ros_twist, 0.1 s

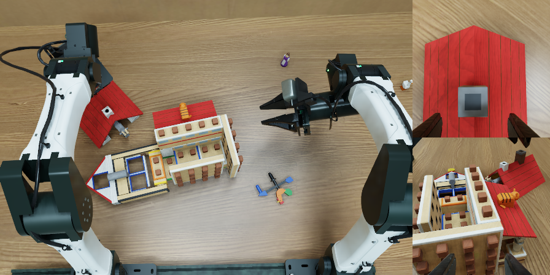R 336 -106 203, 0 95 -31, 100 0 0, 33. L 456 318 141, 38 31 -87, 64 -76 1, 43. Camera 34 36 906, 34 -1 -94, -3 -100 0

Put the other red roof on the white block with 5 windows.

right_twist: {linear: {x: -0.003, y: 0.000, z: 0.004}, angular: {x: 0.00, y: 0.00, z: 0.00}}
right_gripper: {position: 0.033}
left_twist: {linear: {x: -0.005, y: 0.007, z: -0.010}, angular: {x: -0.06, y: 0.04, z: -0.11}}
left_gripper: {position: 0.044}
